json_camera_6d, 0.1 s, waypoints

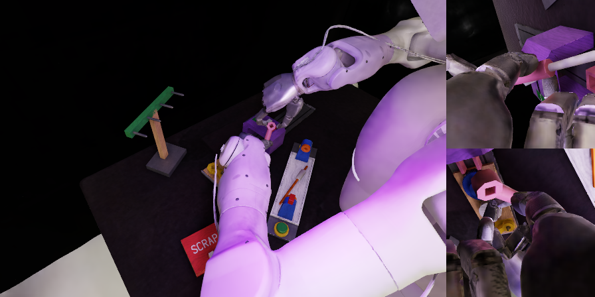R 147 -75 772, 3 53 85, 95 26 -19, 29, tips -57 -75 197, -50 -109 196, -28 -77 100, -9 -79 93, 10 -87 83. L 132 -15 798, 74 9 66, -66 -8 75, 13, tips -45 85 193, -46 107 194, -23 75 103, -3 77 97, 16 85 87. Camera 703, -1 -66 -75
{"right": {"position": [0.147, -0.075, 0.772], "rotation": [0.320, -0.807, 0.496, 0.947, 0.257, -0.192], "gripper": 0.029, "thumb": [-0.057, -0.075, 0.197], "index": [-0.050, -0.109, 0.196], "middle": [-0.028, -0.077, 0.100], "ring": [-0.009, -0.079, 0.093], "little": [0.010, -0.087, 0.083]}, "left": {"position": [0.132, -0.015, 0.798], "rotation": [-0.123, 0.992, 0.002, -0.659, -0.083, 0.748], "gripper": 0.013, "thumb": [-0.045, 0.085, 0.193], "index": [-0.046, 0.107, 0.194], "middle": [-0.023, 0.075, 0.103], "ring": [-0.003, 0.077, 0.097], "little": [0.016, 0.085, 0.087]}}

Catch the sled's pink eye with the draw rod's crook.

{"right": {"position": [0.147, -0.084, 0.776], "rotation": [0.363, -0.750, 0.553, 0.931, 0.278, -0.235], "gripper": 0.032, "thumb": [-0.056, -0.076, 0.197], "index": [-0.050, -0.108, 0.195], "middle": [-0.028, -0.077, 0.100], "ring": [-0.009, -0.079, 0.093], "little": [0.010, -0.087, 0.083]}, "left": {"position": [0.119, -0.006, 0.804], "rotation": [-0.237, 0.972, 0.015, -0.706, -0.182, 0.685], "gripper": 0.000, "thumb": [-0.045, 0.085, 0.193], "index": [-0.045, 0.107, 0.194], "middle": [-0.023, 0.075, 0.103], "ring": [-0.003, 0.077, 0.097], "little": [0.016, 0.085, 0.087]}}
